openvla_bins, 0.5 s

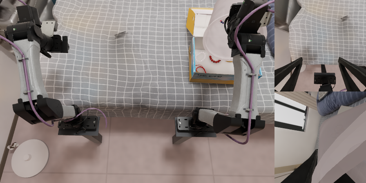R 383 -310 671, 33 -70 64, 16 71 69, 10. L -354 -195 782, 0 -7 100, 100 -1 0, 90. Camera 1470, 0 -39 -92

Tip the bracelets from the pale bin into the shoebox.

149 150 159 179 125 137 0 128 128 128 128 128 128 255
